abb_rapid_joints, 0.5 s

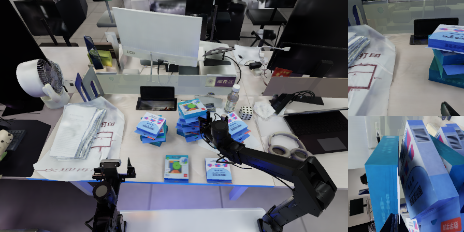R joints 37 91 52 24 15 95, 416 -53 202, 90 34 -28, -27 -7 -96, 2. L joints 4 1 1 -6 0 5, 244 313 142, 99 5 -15, 4 -100 -7, 88. Camera -99 62 858, 63 1 -77, -1 -100 -2
T_ROB_R: MoveAbsJ [37.0,90.7,52.2,23.7,15.2,95.4], vmax, fine, tool0;
T_ROB_R: g_MoveTo 2.0;
T_ROB_L: MoveAbsJ [3.7,1.4,0.6,-5.8,0.2,4.6], vmax, fine, tool0;
T_ROB_L: g_MoveTo 87.8;

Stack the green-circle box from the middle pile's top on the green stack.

T_ROB_R: MoveAbsJ [40.0,84.0,64.0,4.8,22.0,97.5], vmax, fine, tool0;
T_ROB_R: g_MoveTo 0.0;
